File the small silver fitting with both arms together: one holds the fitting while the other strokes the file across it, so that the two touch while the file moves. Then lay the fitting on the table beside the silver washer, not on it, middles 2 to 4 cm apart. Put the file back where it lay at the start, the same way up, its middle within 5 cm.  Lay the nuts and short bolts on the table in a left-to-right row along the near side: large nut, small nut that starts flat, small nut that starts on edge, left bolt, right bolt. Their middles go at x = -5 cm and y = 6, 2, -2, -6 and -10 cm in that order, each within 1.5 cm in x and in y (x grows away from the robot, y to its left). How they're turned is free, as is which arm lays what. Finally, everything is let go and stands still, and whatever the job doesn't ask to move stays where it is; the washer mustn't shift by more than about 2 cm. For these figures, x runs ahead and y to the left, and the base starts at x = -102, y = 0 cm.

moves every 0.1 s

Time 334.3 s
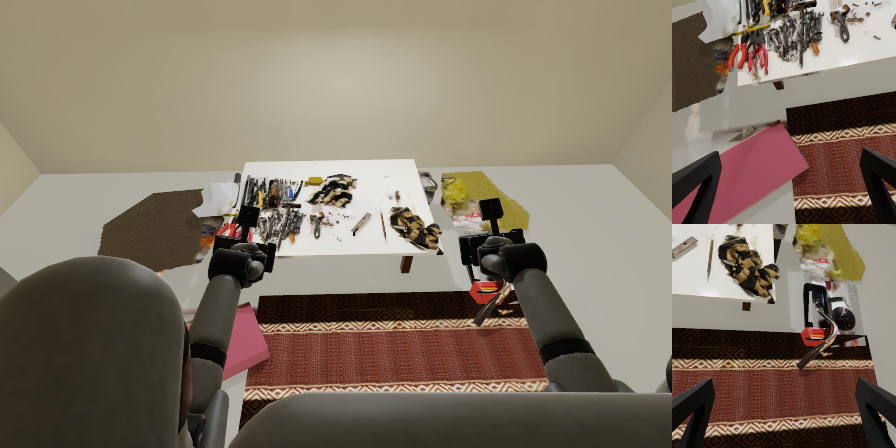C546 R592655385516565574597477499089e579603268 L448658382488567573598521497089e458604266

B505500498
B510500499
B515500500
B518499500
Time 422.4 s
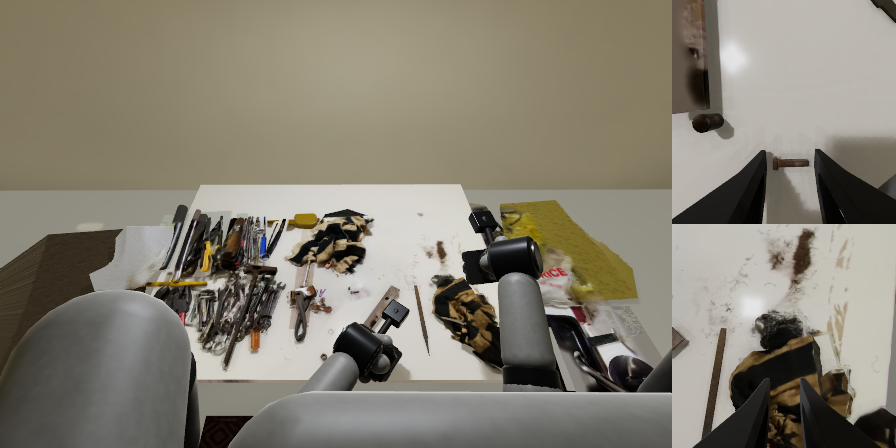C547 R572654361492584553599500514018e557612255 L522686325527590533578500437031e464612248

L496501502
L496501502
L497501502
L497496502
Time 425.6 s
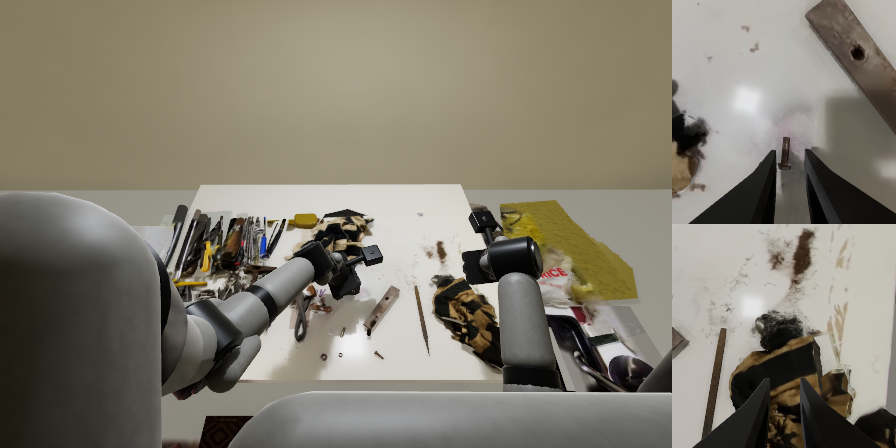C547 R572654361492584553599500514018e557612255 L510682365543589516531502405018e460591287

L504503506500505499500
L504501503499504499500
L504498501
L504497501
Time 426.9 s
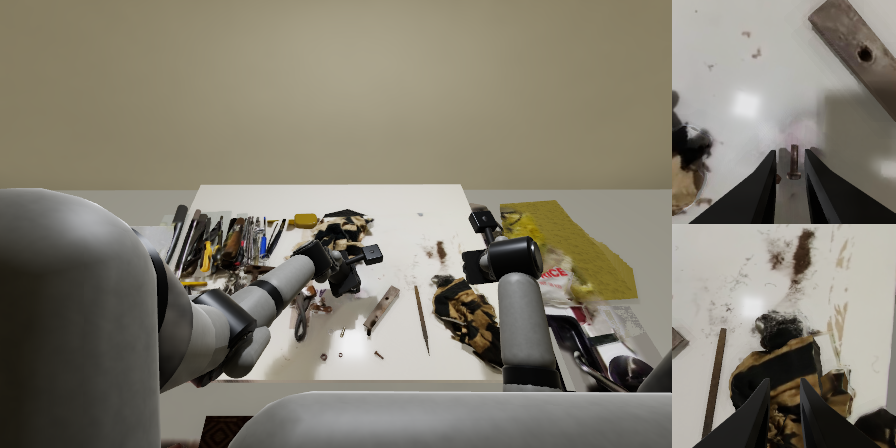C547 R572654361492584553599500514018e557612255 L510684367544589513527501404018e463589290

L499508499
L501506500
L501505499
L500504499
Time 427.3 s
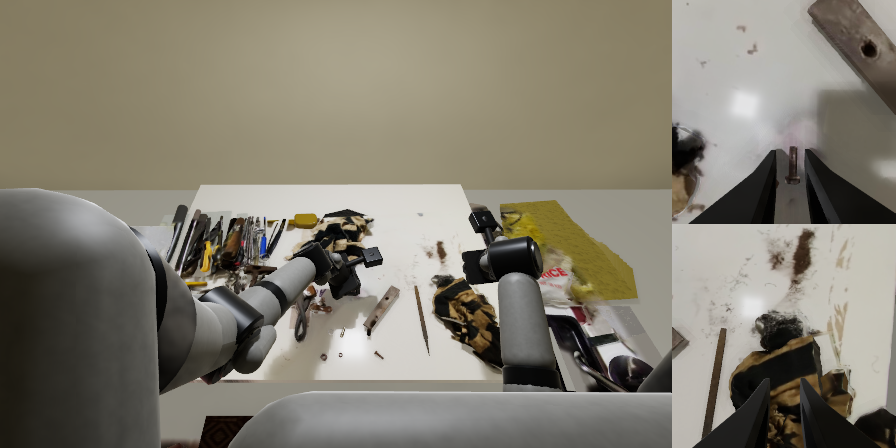C547 R572654361492584553599500514018e557612255 L510685366544589513527501404018e465589290

L499504500
L499504500
L498504499
L498504499
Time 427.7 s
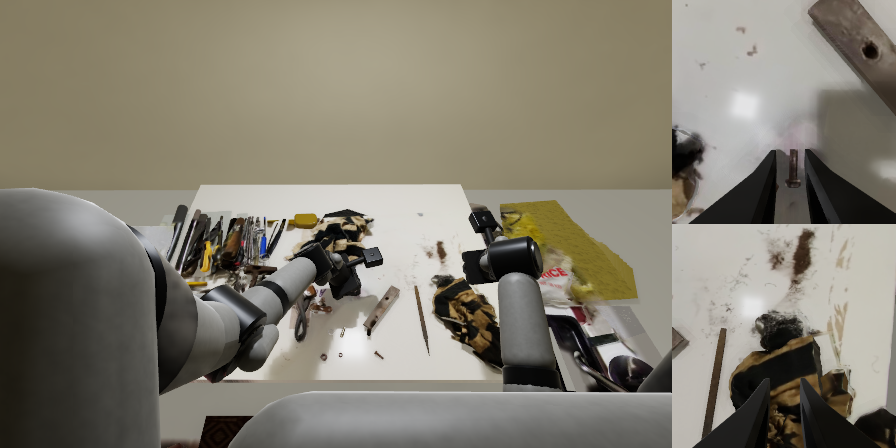C547 R572654361492584553599500514018e557612255 L511686367545589513527501404018e466589291

L497504499
L498504499
L498504499
L497503499
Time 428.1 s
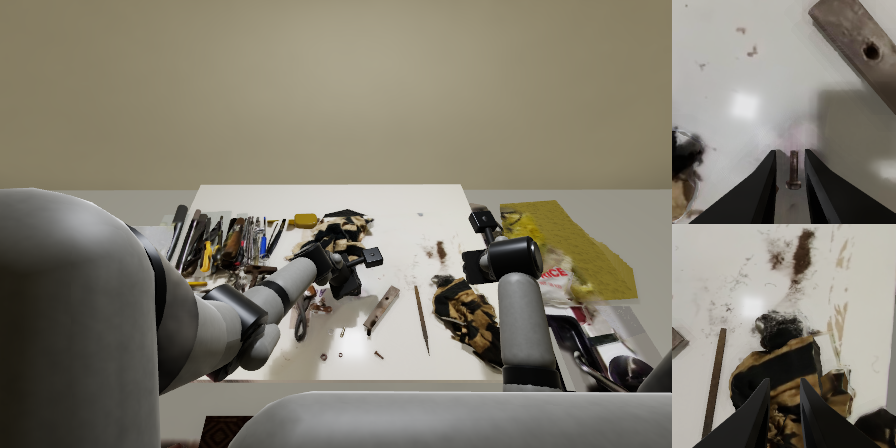C547 R572654361492584553599500514018e557612255 L511686367545589513527501404018e466589291

L497503499
L498503499
hold
L498502500
L498501500
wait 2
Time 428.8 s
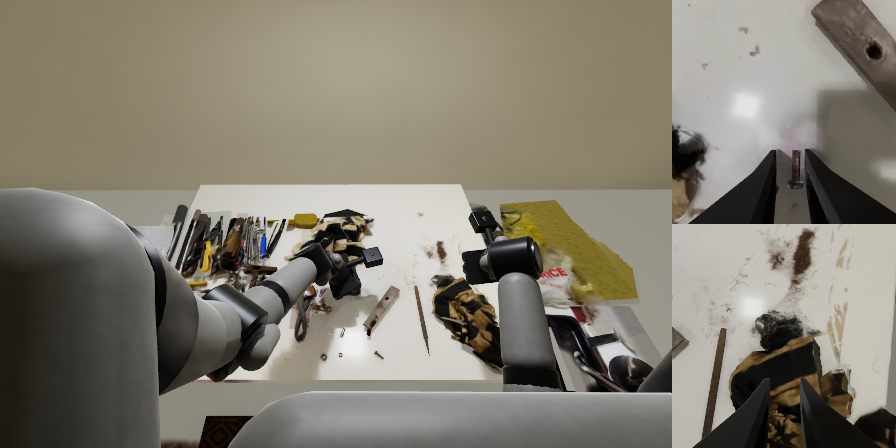C547 R572654361492584553599500514018e557612255 L511686367544589514527501404018e466589291

hold
L500501500
L500502500
hold
L499502500
L498502499
L498503499
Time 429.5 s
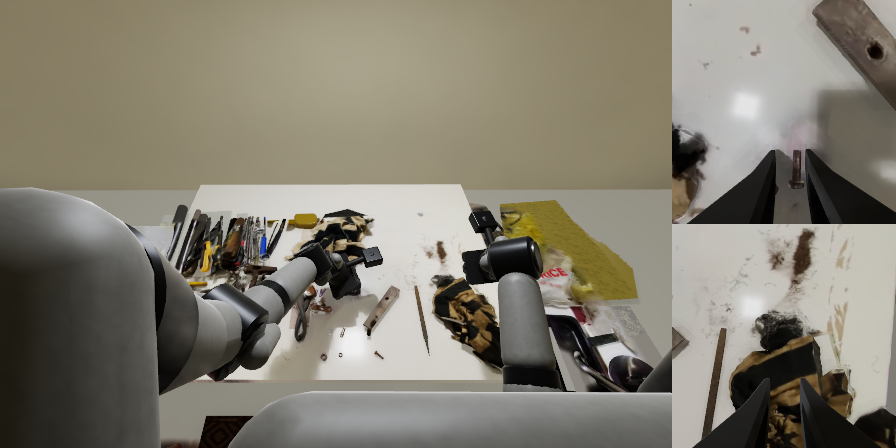C547 R572654361492584553599500514018e557612255 L511686367545588514527501404019e467589291

hold
L500502499
L498503499
L498502499
L498502498
L500502497
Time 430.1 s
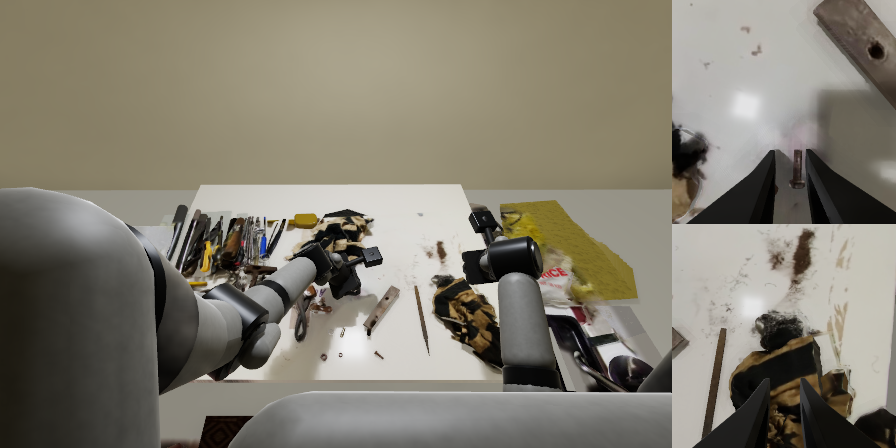C547 R572654361492584553599500514018e557612255 L511686367544588514527501404019e466589291

L501502497500499500481
L500501498500500500481
L500502498500500500493
L499502498e503500501
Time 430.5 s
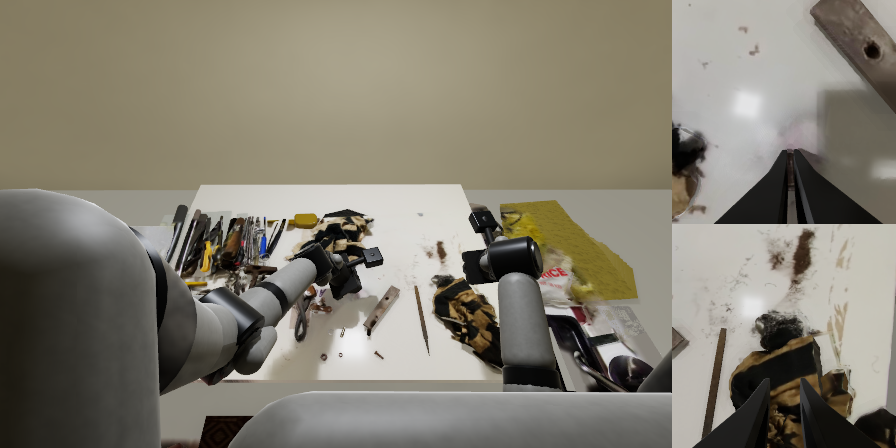C547 R572654361492584553599500514018e557612255 L510686367544589515528502404004e465589290

L499501497
L501499498e503501500
L499495500e494503496
L499490500e489503495
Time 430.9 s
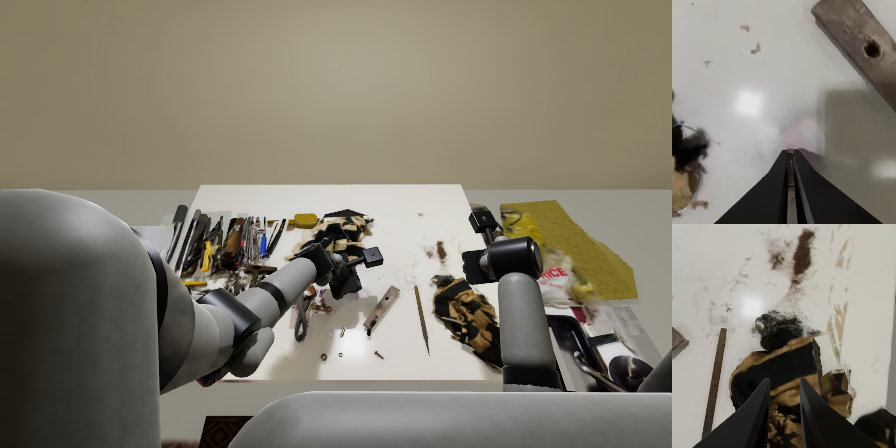C547 R572654361492584553599500514018e557612255 L510684367543589516528503404004e464590290

L500493498
L501500495
L501501496
L502501496
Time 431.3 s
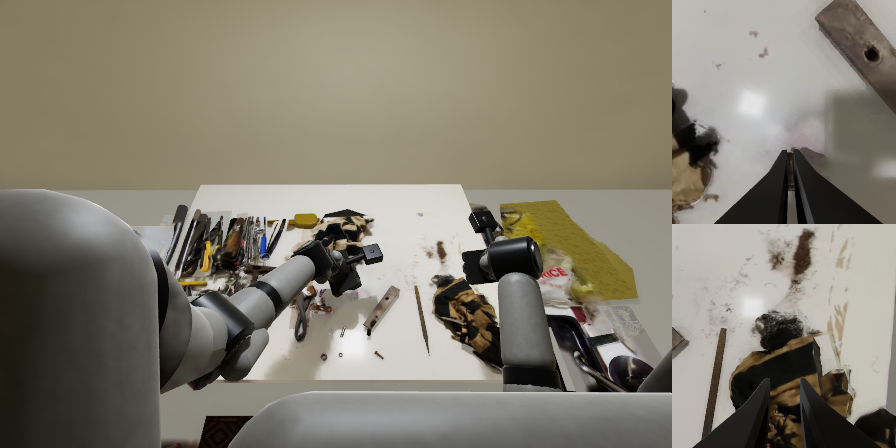C547 R572654361492584553599500514018e557612255 L510683367543589516528504404004e462590289

L502501496
L502501496
L501501497
L500501498
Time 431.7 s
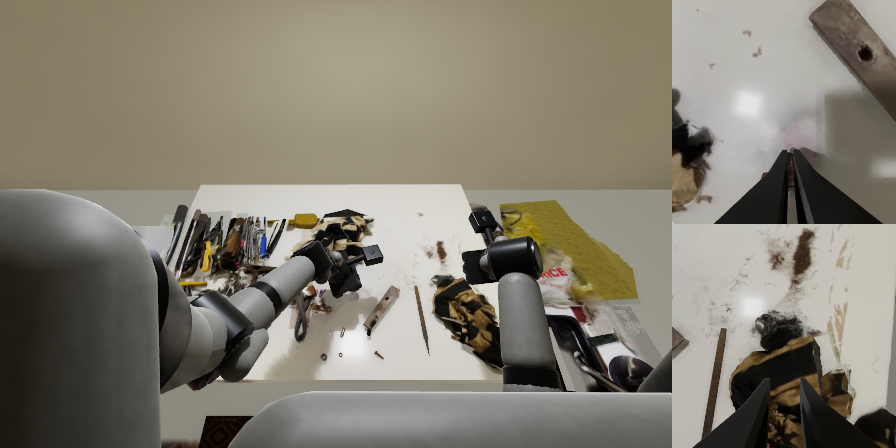C547 R572654361492584553599500514018e557612255 L510683367544589515528502404004e462590289

hold
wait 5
L504497494500496500496
L507493487500493500496
L511493479501492500496
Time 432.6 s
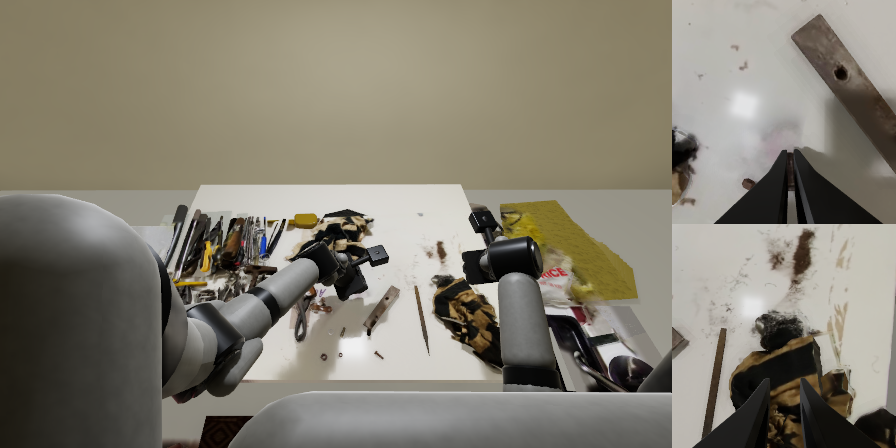C547 R572654361492584553599500514018e557612255 L514680362544588516533501406004e459592285

L509494473501493501496
L508496473500494501496
L510497473500494500496
L511497472501493501496
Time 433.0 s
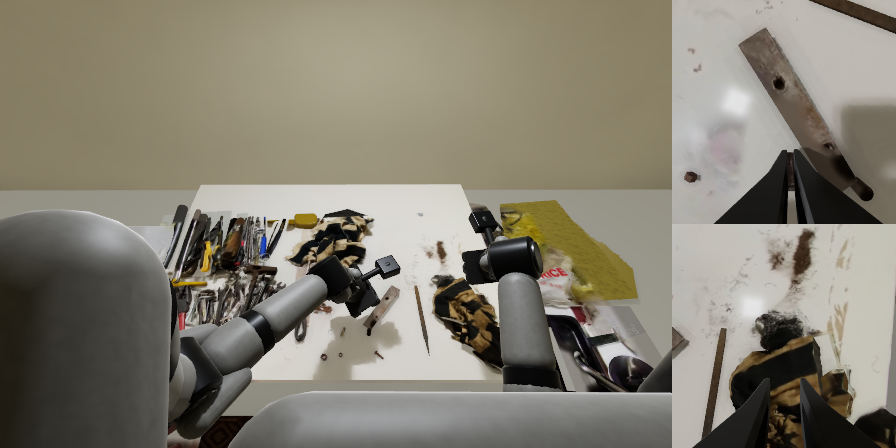C547 R572654361492584553599500514018e557612255 L519677351542588520541501409004e454596277

L514497470501494501496
L514500469501494500496
L512502471501493501496
L512503470500493501496
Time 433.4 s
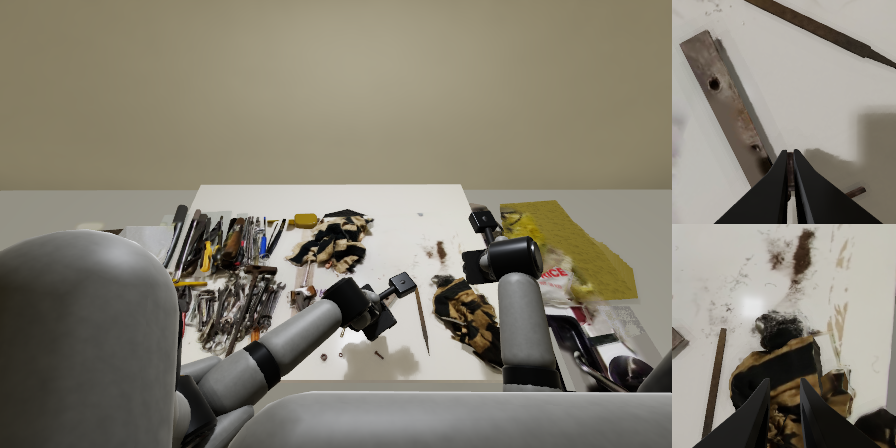C547 R572654361492584553599500514018e557612255 L525677338540589523548501412004e454601269

L515507469500495500496
L515509472501495500496
L509508481501496501496
L507510488
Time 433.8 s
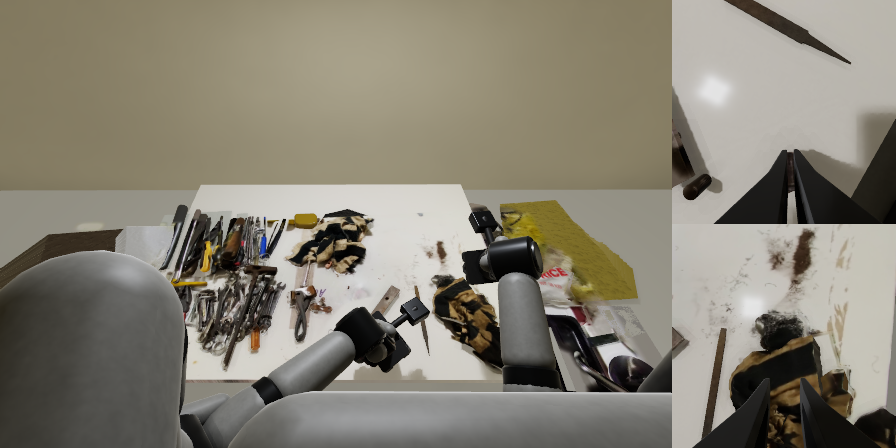C547 R572654361492584553599500514018e557612255 L530681326540589523552499414004e456605261

L506511495
L504508500503499501496
L500509501
L500508505
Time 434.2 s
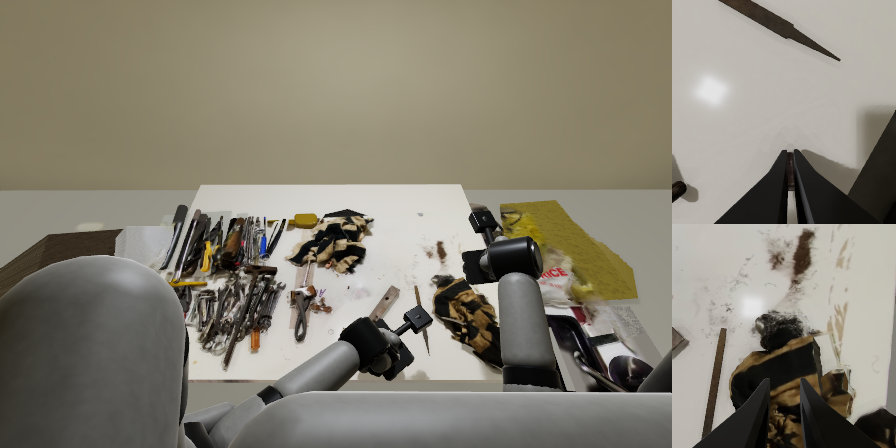C547 R572654361492584553599500514018e557612255 L531684324539589523552499415004e457606260

L499505506
L499503505
L499501507503500501515
L499500506503500501514
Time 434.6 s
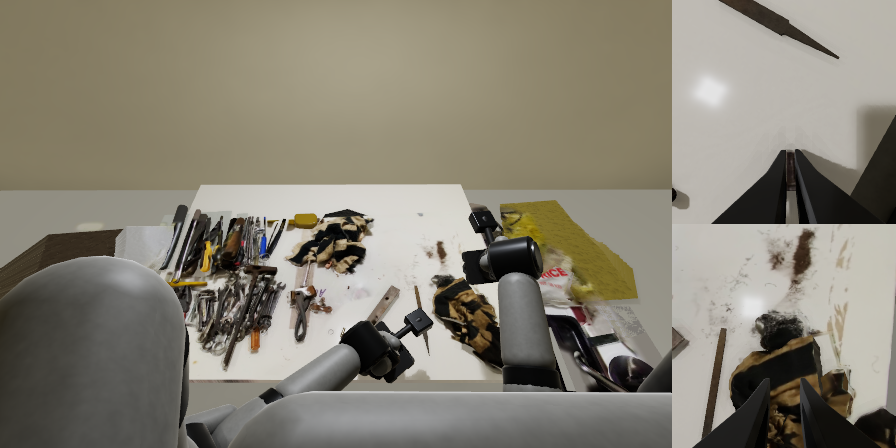C547 R572654361492584553599500514018e557612255 L532686324540589523552499414005e458607260

L498499507502499501512
L498499507
L499499506
L499499505
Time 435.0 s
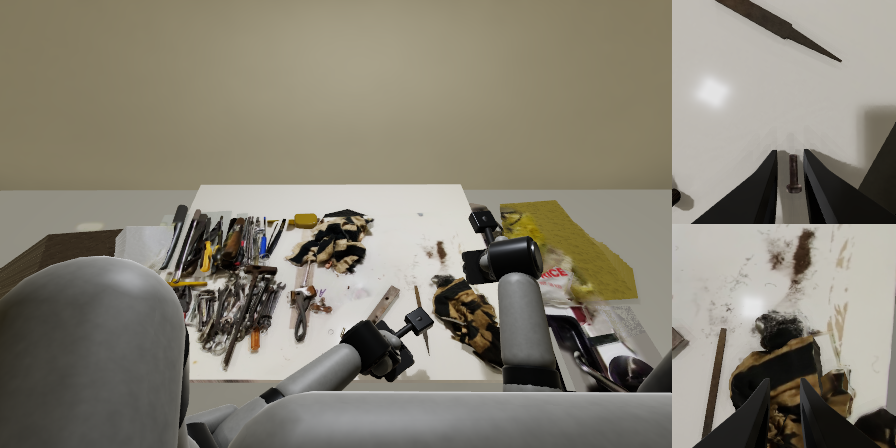C547 R572654361492584553599500514018e557612255 L532685324539589524552500415017e458607260

L499496503
L499492502
L500486502
L502482502
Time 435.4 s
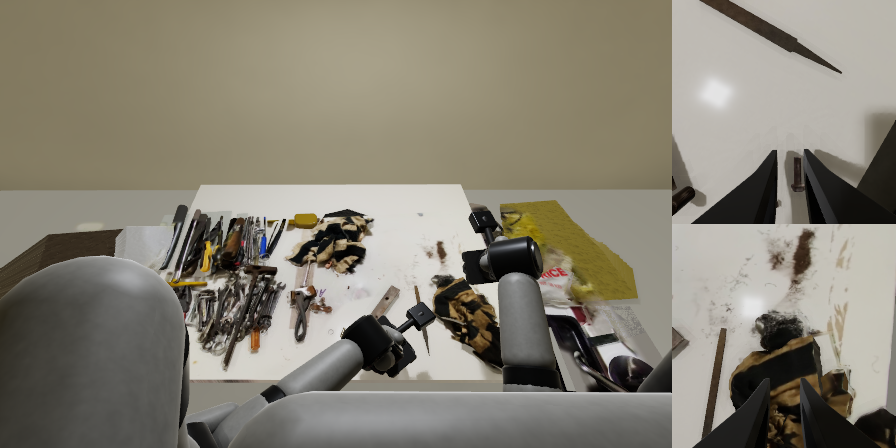C547 R572654361492584553599500514018e557612255 L533681326539588526553501415017e458607260

L500489501
L499498499
L498502498
L498502498
L499501498
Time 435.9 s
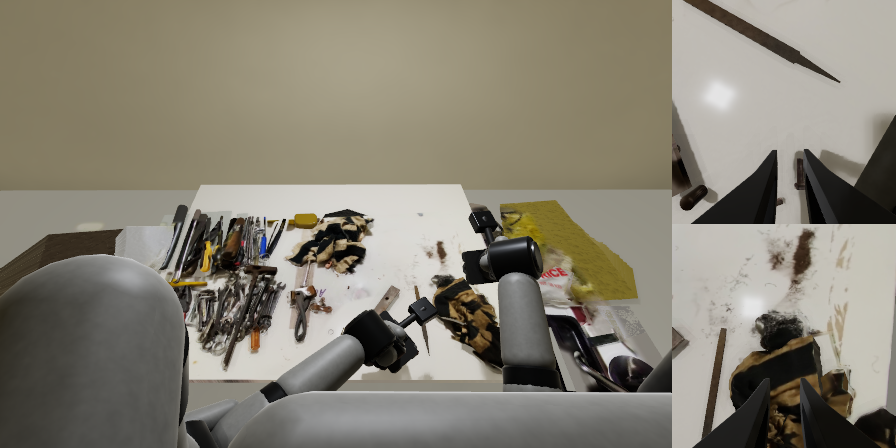C547 R572654361492584553599500514018e557612255 L533679326539588526553502415017e458606260

L499501498
L498501499
hold
hold
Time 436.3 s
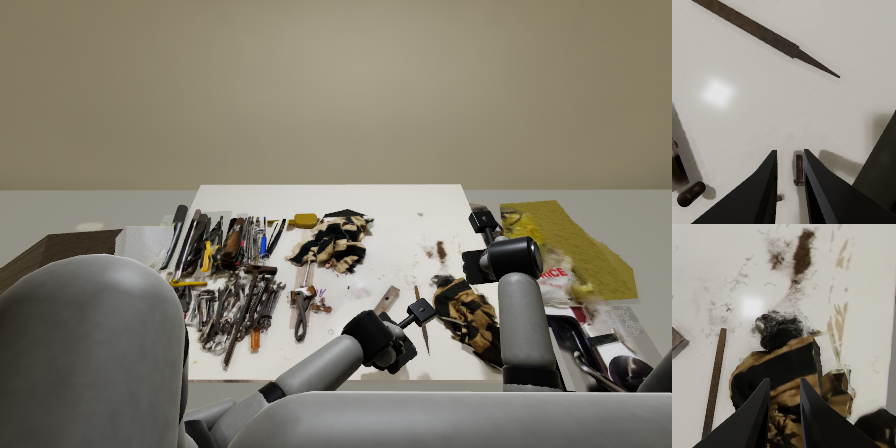C547 R572654361492584553599500514018e557612255 L532679326539589526553501415017e458606260

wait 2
L495495507500492500500
L491490515500484500500
L487488524500482499500
L490489527500485497500
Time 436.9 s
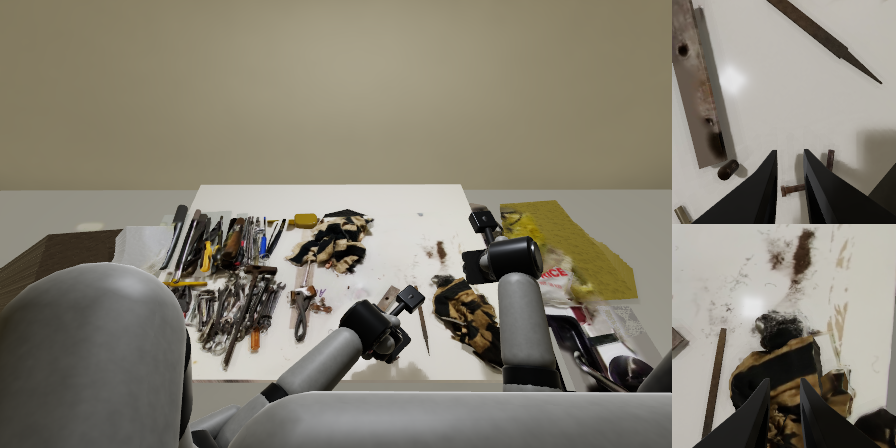C547 R572654361492584553599500514018e557612255 L527676333532589532567502426017e460608258

L487490529501487498500
L485494529501487499500
L487496529500487499500
L486498530499487499500
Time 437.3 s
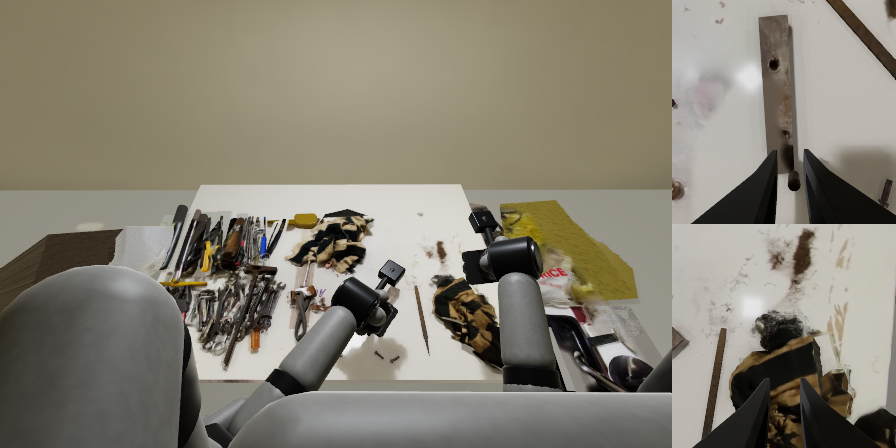C547 R572654361492584553599500514018e557612255 L520674345526588539580503440017e465609260

L485500529499487499500
L485501531500486498500
L485501532501486498500
L488503531501488499500
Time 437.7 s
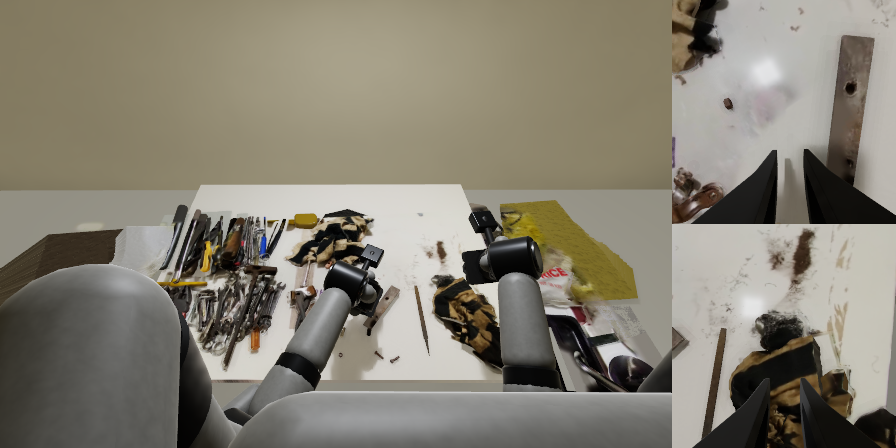C547 R572654361492584553599500514018e557612255 L512676356519589542590502456017e472609264

L490505527501489499500
L492504523501491499500
L493503519501493500500
L494502517502494500500
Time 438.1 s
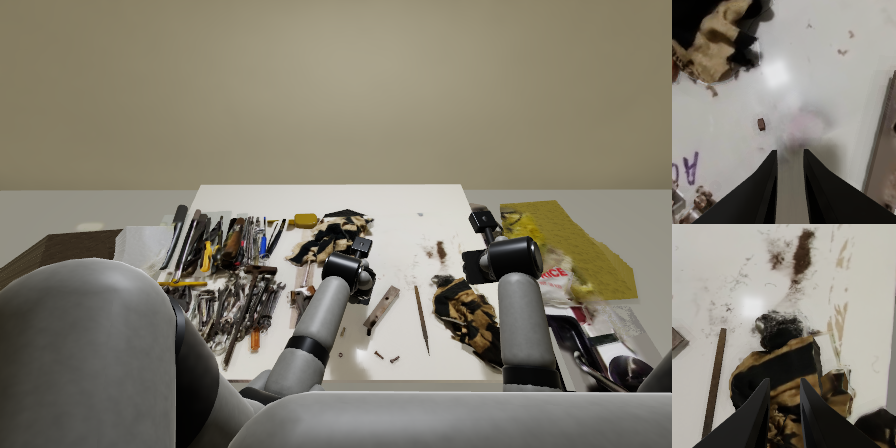C547 R572654361492584553599500514018e557612255 L508678363515589544594501466017e477607269

L496500511502496500500
L497502508501496500500
L497505507500494500500
L497505508501493500500
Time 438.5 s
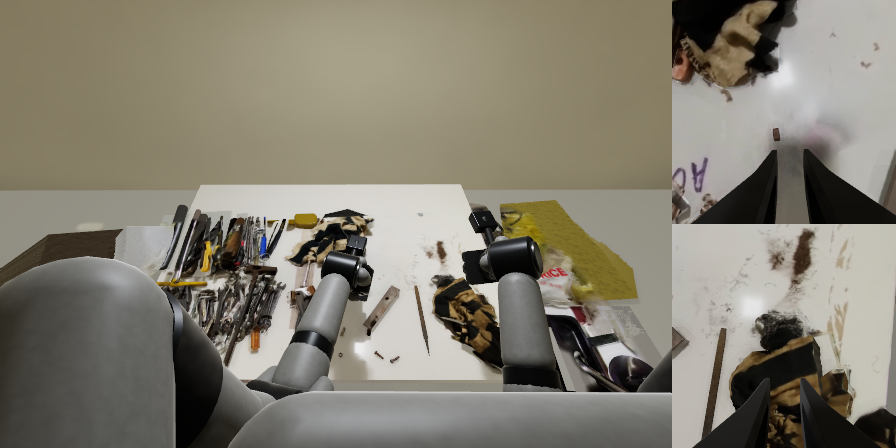C547 R572654361492584553599500514018e557612255 L507680366512589545596501473017e480606271

L499503508502494500500
L498504507501494500500
L497506505500494501500
L498503506501496501500e515498502
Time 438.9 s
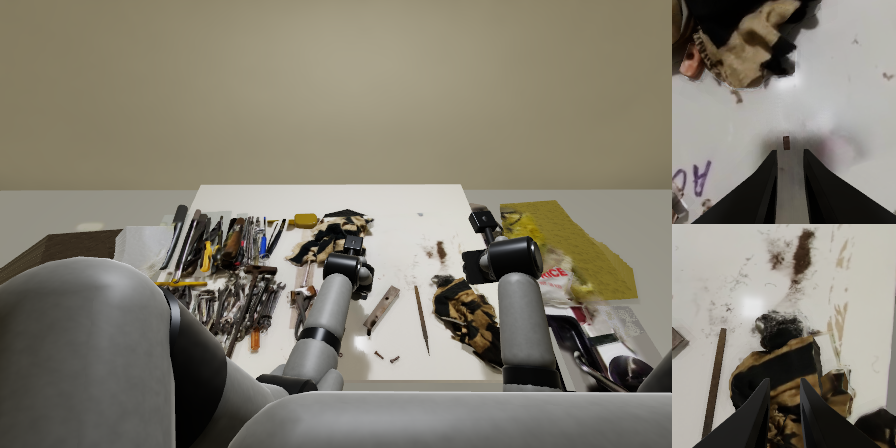C547 R572654361492584553599500514018e557612255 L505682368507589546598502481017e483605273

L501499506e512499500
L505499502
L504502499
L503502499
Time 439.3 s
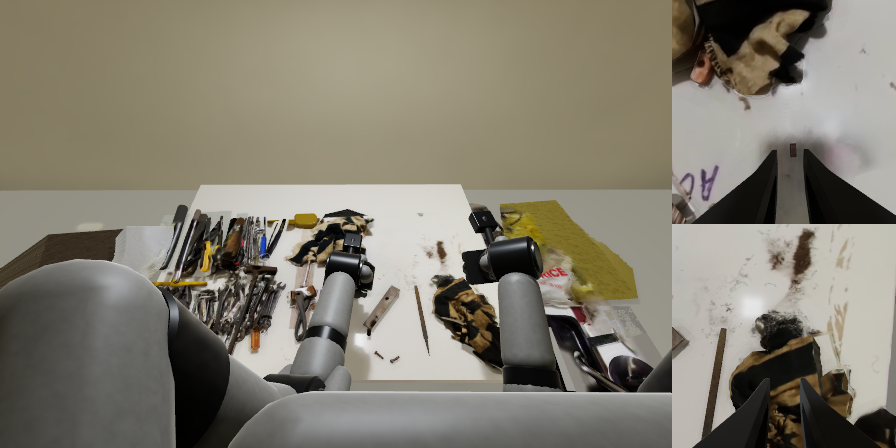C547 R572654361492584553599500514018e557612255 L505681369506588547598503482017e485605273

L503501500
L502501500
hold
hold
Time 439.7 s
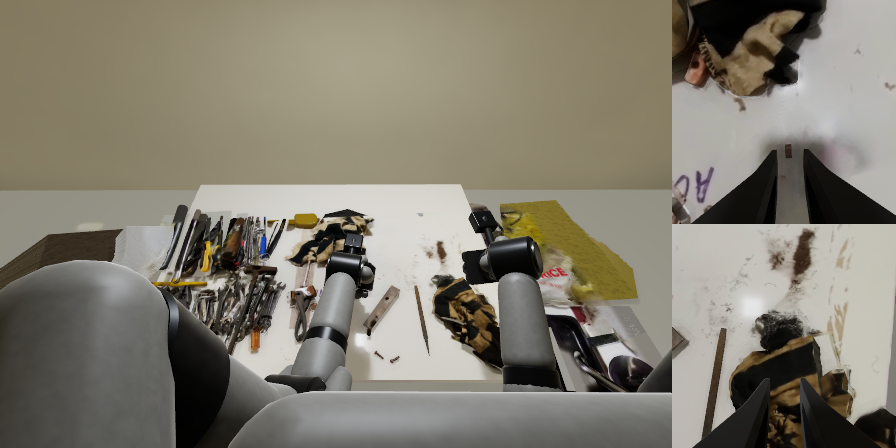C547 R572654361492584553599500514018e557612255 L506681369507588547598502482017e486605273

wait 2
L499504500
L497508500
L497509499
L497509498
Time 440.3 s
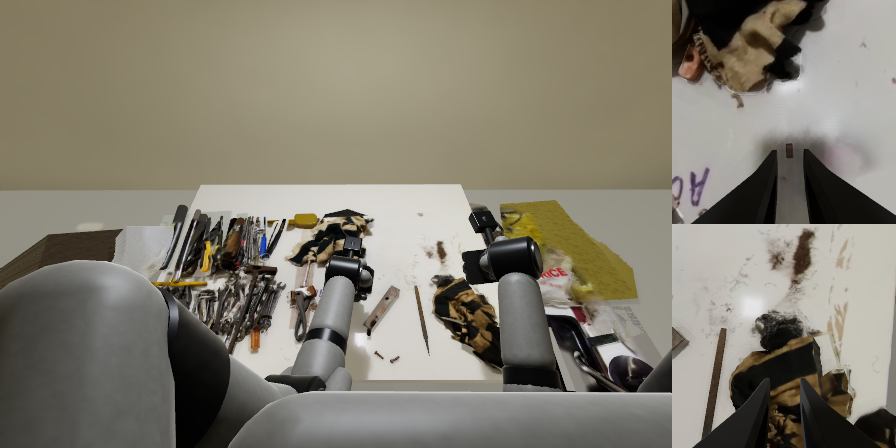C547 R572654361492584553599500514018e557612255 L505684368507588547598502482017e486605273

L499504501
L499504501
L500502502
L499502502e506499501
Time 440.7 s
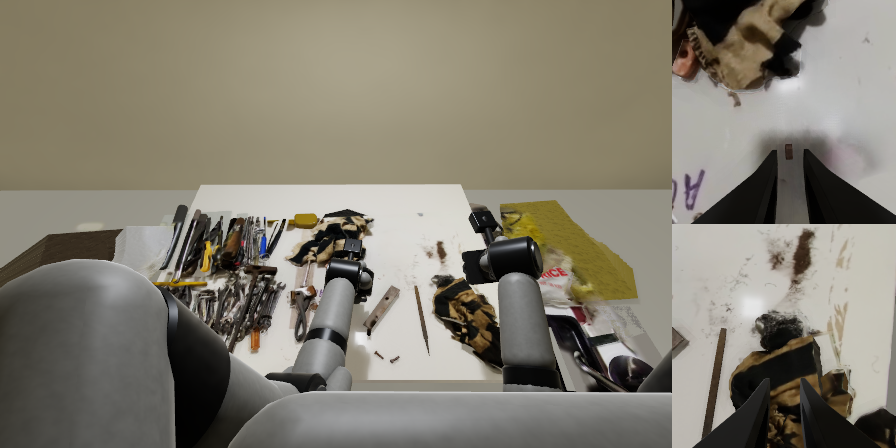C547 R572654361492584553599500514018e557612255 L505685369507588547598502482017e486604274

L498501502500500500483e506499501
L501500501500499499483
L501503497499499499494
L500503498
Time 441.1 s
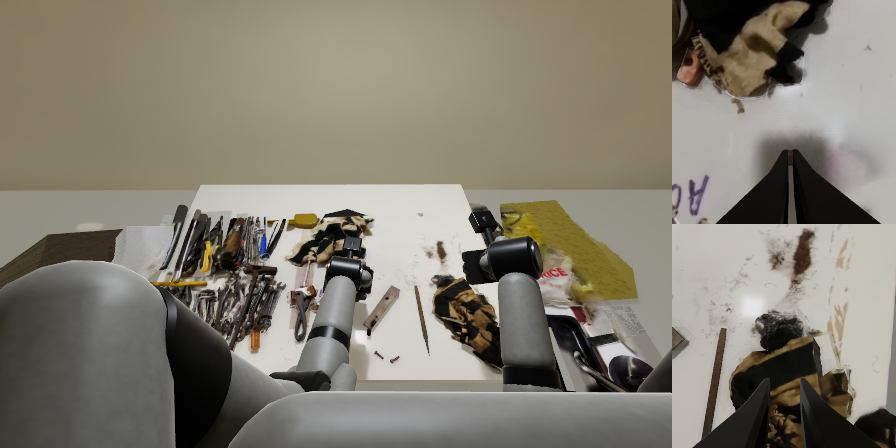C547 R572654361492584553599500514018e557612255 L505685369507588548598502482003e487604274

L499502498
L498501499
L499497499
L499492499
L500493500
L502496501
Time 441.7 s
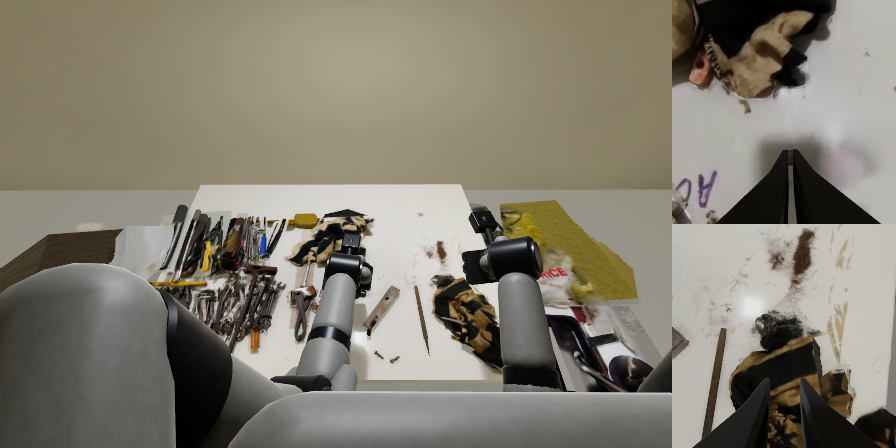C547 R572654361492584553599500514018e557612255 L504682369507588548599501483003e488604273

hold
hold
hold
hold
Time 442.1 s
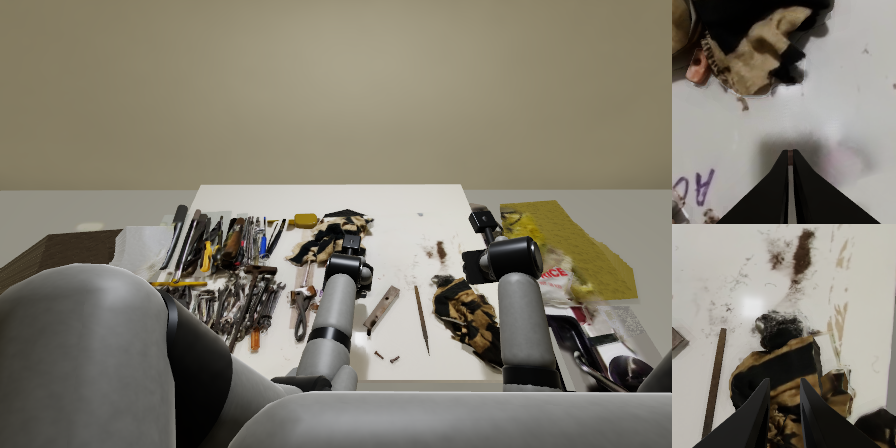C547 R572654361492584553599500514018e557612255 L505683369507588547599501483003e488605273

hold
hold
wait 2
L500497493500506501497
L501494486500511501497
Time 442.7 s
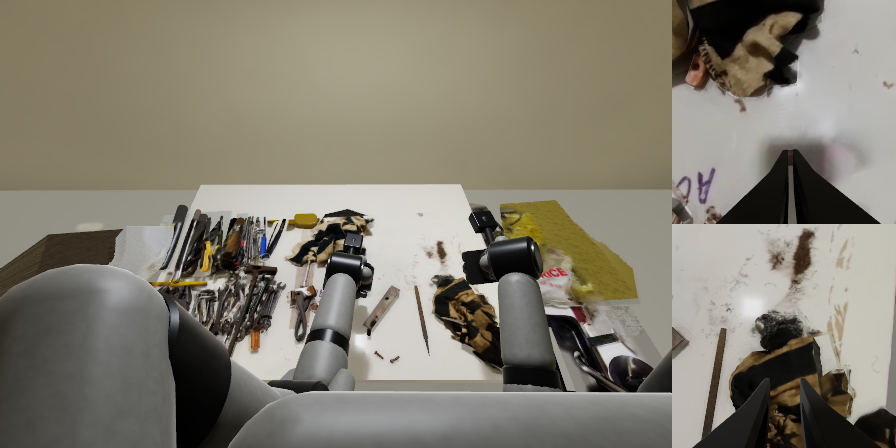C547 R572654361492584553599500514018e557612255 L506680368509587548597502478003e486606270

L502495474499511500497
L500498463498509500497
L502499464499508500497
L502501464499508500497
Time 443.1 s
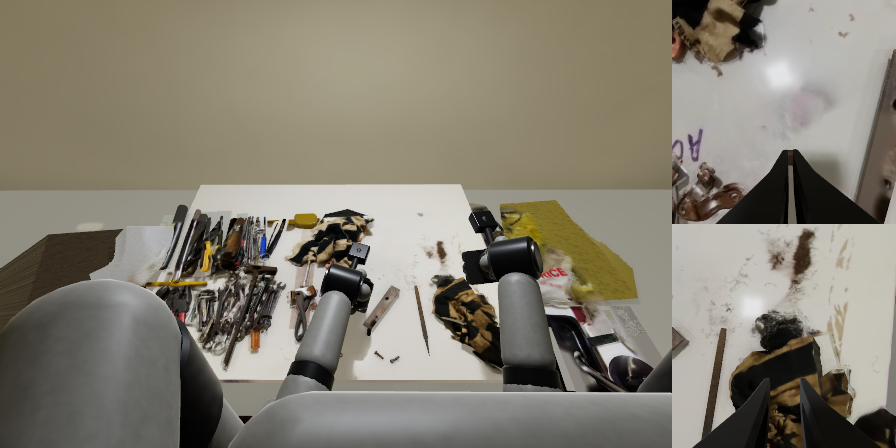C547 R572654361492584553599500514018e557612255 L507677357515588546594502465003e478611259

L502500463499509500497
L503500463499509500497
L502504461498508500497
L502505460498509500497
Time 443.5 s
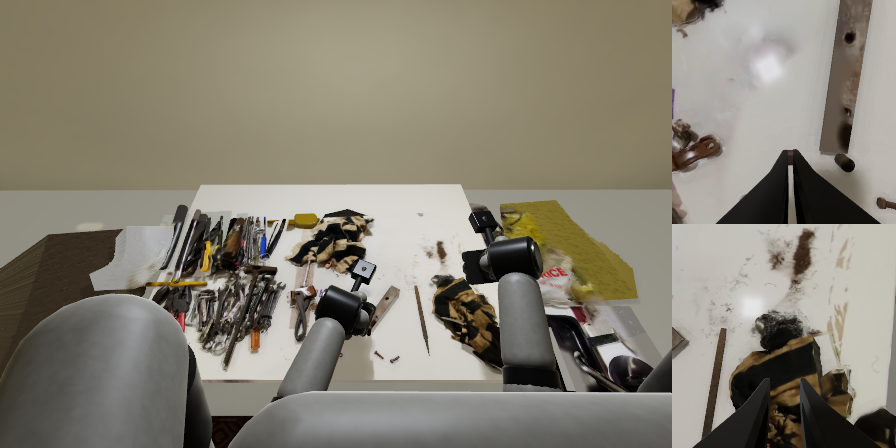C547 R572654361492584553599500514018e557612255 L508676343520588544589502454003e470613249

L503506463499509500497
L502510464499507500497
L502512465499506500497
L503510476499505500497
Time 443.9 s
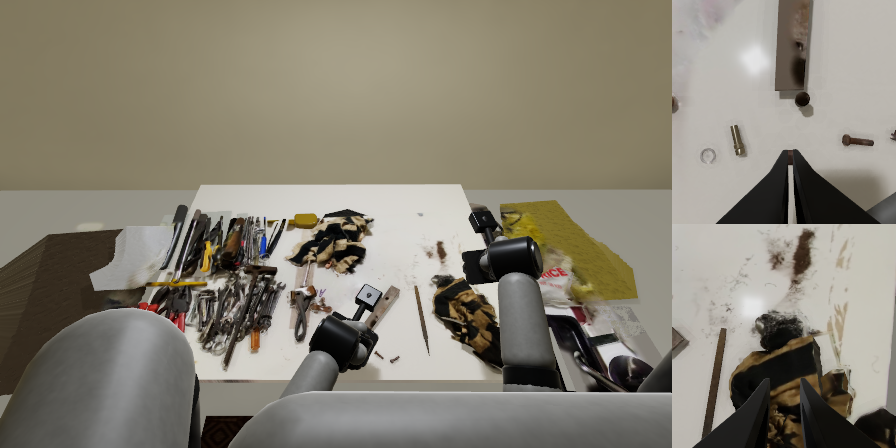C547 R572654361492584553599500514018e557612255 L510679329524588540584502446003e464613240

L502513484
L501515489
L500512492
L498513492
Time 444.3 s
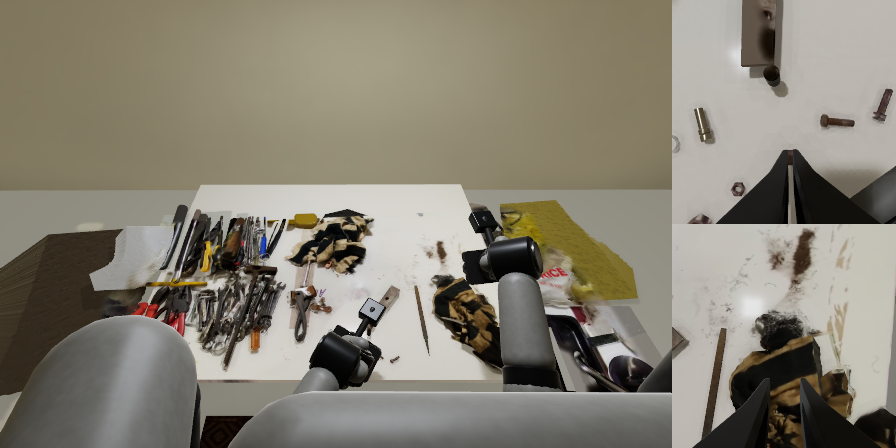C547 R572654361492584553599500514018e557612255 L511682325526588539583500445003e463613237

L497510500
L497508502
L497505503
L496502504502499501521
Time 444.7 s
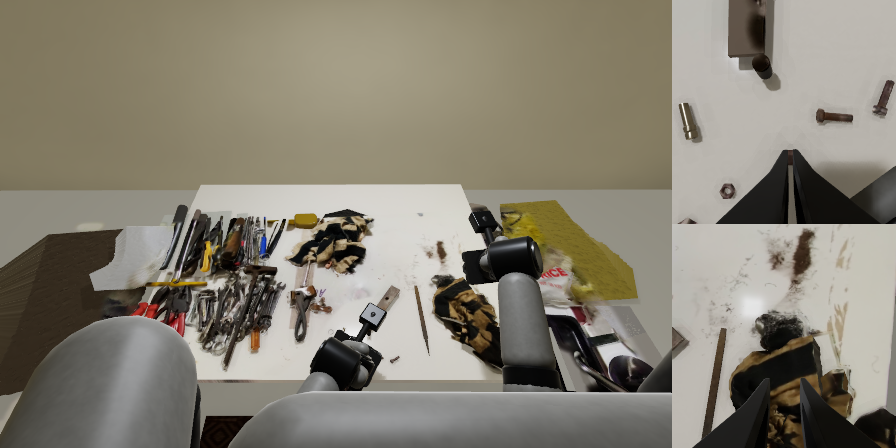C547 R572654361492584553599500514018e557612255 L512685324527588539583500444005e463613236

L495502503501499501521
L495502503501499502517
L497502502
L497502502
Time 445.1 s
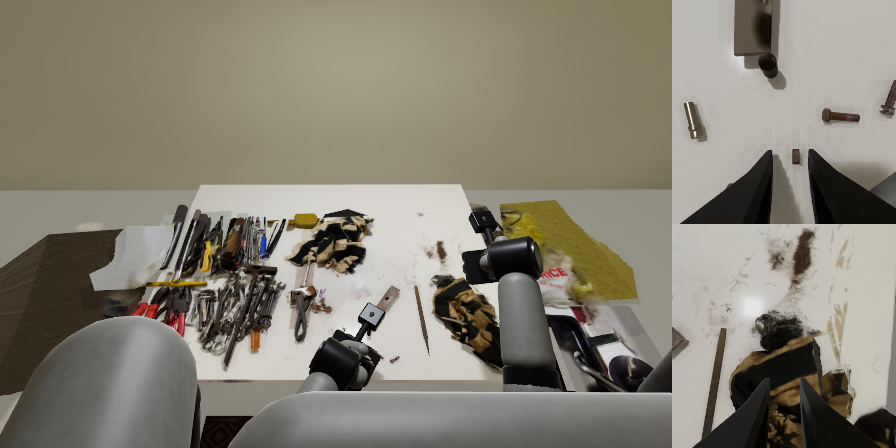C547 R572654361492584553599500514018e557612255 L511685324526588539583501444023e463613236

L498501502
L499500501
L499496501
L499492500
